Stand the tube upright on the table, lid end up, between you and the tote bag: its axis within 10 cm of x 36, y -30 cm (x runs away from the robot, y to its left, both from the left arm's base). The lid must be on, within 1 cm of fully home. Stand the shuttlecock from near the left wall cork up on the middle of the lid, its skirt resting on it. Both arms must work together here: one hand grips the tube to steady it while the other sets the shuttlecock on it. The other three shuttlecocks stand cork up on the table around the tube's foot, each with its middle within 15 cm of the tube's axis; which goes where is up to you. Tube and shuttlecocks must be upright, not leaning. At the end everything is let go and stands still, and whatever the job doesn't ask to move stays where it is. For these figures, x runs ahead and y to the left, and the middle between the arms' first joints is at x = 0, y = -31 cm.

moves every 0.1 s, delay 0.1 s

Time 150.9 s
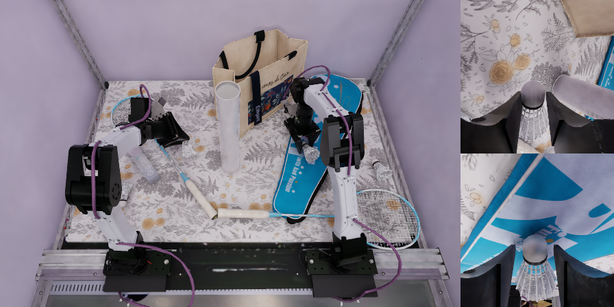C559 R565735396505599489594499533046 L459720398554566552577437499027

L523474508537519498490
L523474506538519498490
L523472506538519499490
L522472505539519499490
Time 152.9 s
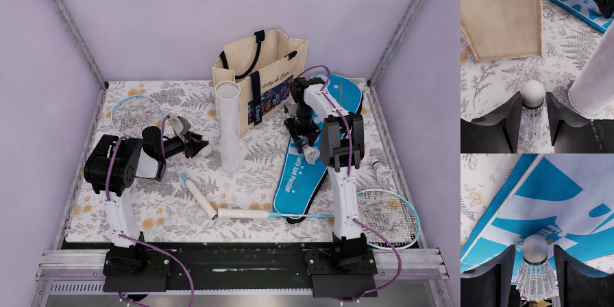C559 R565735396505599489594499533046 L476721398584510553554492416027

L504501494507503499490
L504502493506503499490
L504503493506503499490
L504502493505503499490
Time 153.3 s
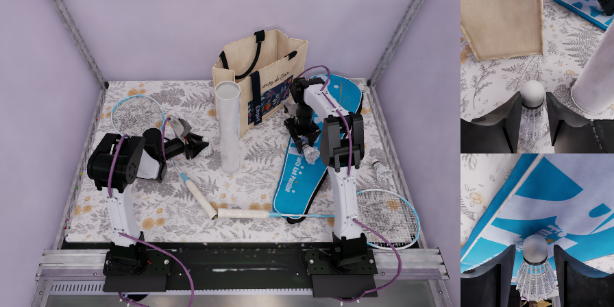C559 R565735396505599489594499533046 L476723398584509553554493416027

L504500493505503499490
L504498493504503499490
L504498493504502499490
L503499493504502499490
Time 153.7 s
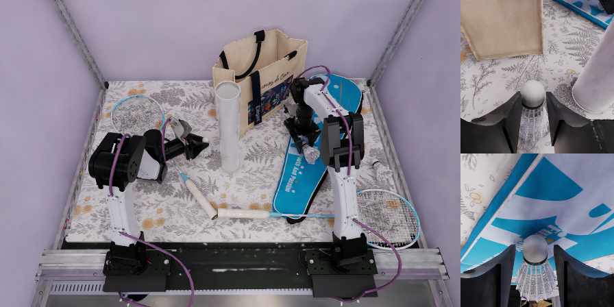C559 R565735396505599489594499533046 L476724398584509553554494416027

L503498493504502499490
L503499493504502499490
L503498493504502499490
L503498493504502499490
L503498493504502499490
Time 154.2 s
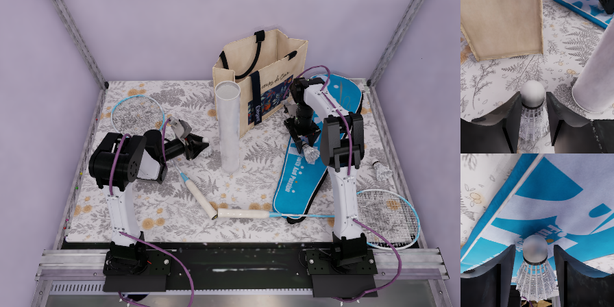C559 R565735396505599489594499533046 L476724398584509553554494416027

L504498493504502499490
L504498493504502499490
L503499493503502499490
L503499493503502499490
L503499494503502499490
L503499493503502499490
L503499493503502499490
L503499493503502499490
L503499493503502499490
L503499493503502499490
L503498494503502499490
L503498496503502499490
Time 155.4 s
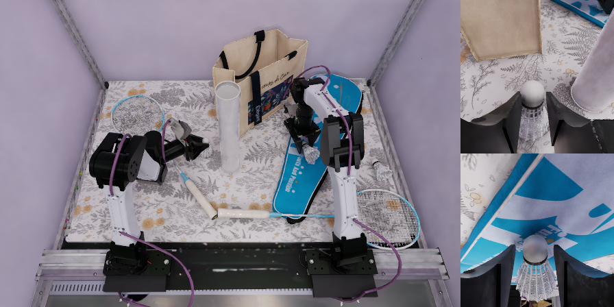C559 R565735396505599489594499533046 L477724397584508553553495416027

L502498498
L501498499
L501498499
L501498499
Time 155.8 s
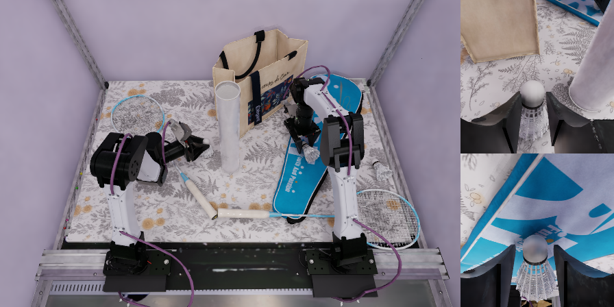C559 R565735396505599489594499533046 L477724397585507552552496415027

R500499500500500500460 L501498499501501500526
R500500500500500500460 L501498499501501500526
R500500500500500500465 L501498500500501500524
R500500500500500500470
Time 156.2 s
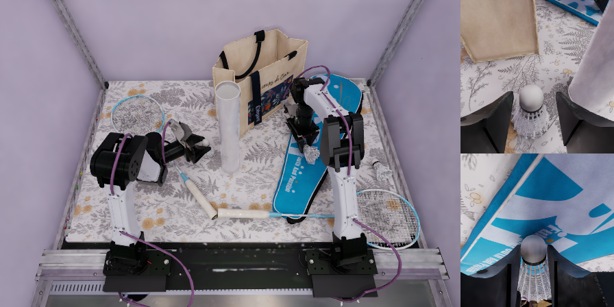C559 R565735396505599489594499533031 L477724397585507552552496415050

R500500500500500500470
R500499500500500500470
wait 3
L500498501
L500497501
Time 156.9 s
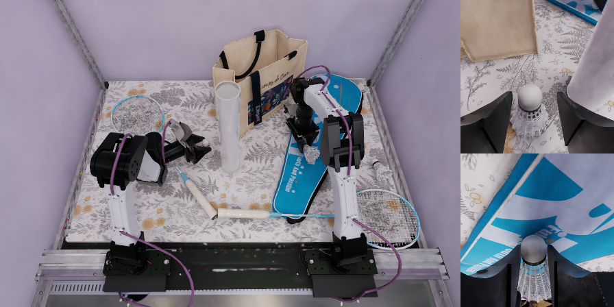C559 R565735396505599489594499533031 L477724396586507551552495414051

R500492500 L494489498
R500485501 L488481494
R498475502502500502490 L477474487500496500500
R497466503503500503490 L468468482499493501500
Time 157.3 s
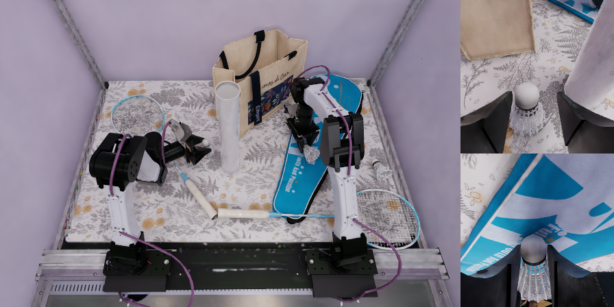C559 R565735396505599488594499533031 L477723395586508550551494414051

R496467502503500503490 L469473485498493502500
R492466501507501506490 L467482483494490503500
R487467501510501509490 L466492479489487504500
R487473500509501509490 L469502479487487504500
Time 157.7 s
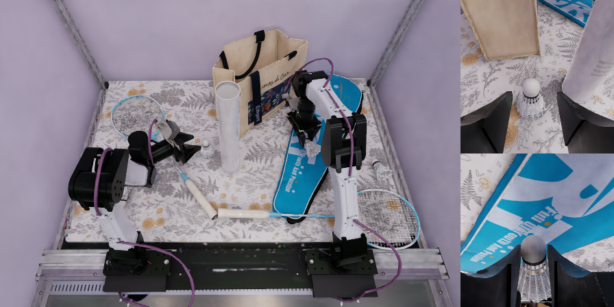C559 R565727397504600492594499533031 L468713390582509556557495418051

R481476503513501513490 L465503480486483505500
R476482506516501516490 L462505482484481506500
R471486506519500519490 L457512476480478507495
R466483512523500521490 L455512475479477508495
